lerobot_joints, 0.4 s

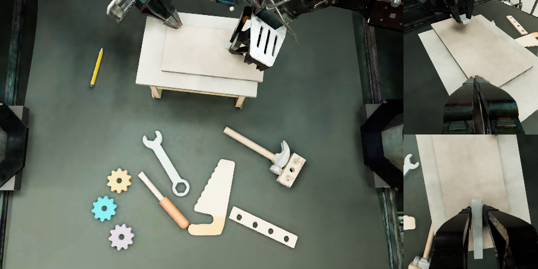R joints -28 -4 22 14 43 -20, 164 -75 181, 8 49 -87, 97 -25 -6, 14. L joints 52 28 5 108 -77 -60, 226 34 154, -55 -74 -38, -80 59 0, 0. Camera -113 -10 711, 20 -1 -98, -1 -100 1
{"right_j1.pos": -27.6, "right_j2.pos": -3.9, "right_j3.pos": 22.2, "right_j4.pos": 13.9, "right_j5.pos": 43.2, "right_j6.pos": -19.6, "right_grip.pos": 23, "left_j1.pos": 51.8, "left_j2.pos": 27.8, "left_j3.pos": 5.4, "left_j4.pos": 108.3, "left_j5.pos": -76.9, "left_j6.pos": -59.7, "left_grip.pos": 0}

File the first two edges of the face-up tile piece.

{"right_j1.pos": -35.8, "right_j2.pos": -0.3, "right_j3.pos": 17.1, "right_j4.pos": 19.0, "right_j5.pos": 45.6, "right_j6.pos": -29.7, "right_grip.pos": 0, "left_j1.pos": 51.5, "left_j2.pos": 27.9, "left_j3.pos": 6.2, "left_j4.pos": 108.2, "left_j5.pos": -76.3, "left_j6.pos": -59.6, "left_grip.pos": 0}
